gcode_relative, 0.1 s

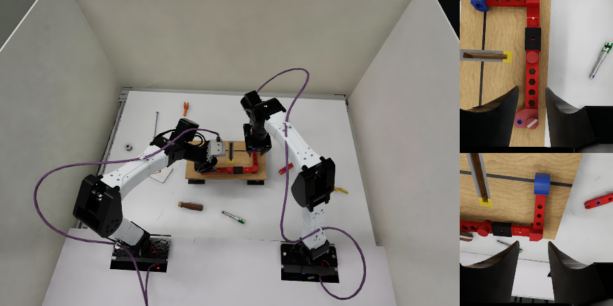R 338 -97 160, 12 7 -99, 14 -99 -5, 39. L 286 49 142, 7 -78 -62, -100 -7 -1, 36. Camera -108 -23 984, 47 2 -88, 5 -100 0

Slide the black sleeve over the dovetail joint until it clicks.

T1 G91 G1 X-2.6 Y3.0 Z-0.7 A2.5 B-0.6 C4.6 S40.2
T2 G91 G1 X0.2 Y-3.7 Z-6.9 A0.2 B-0.1 C-0.1 S36.0
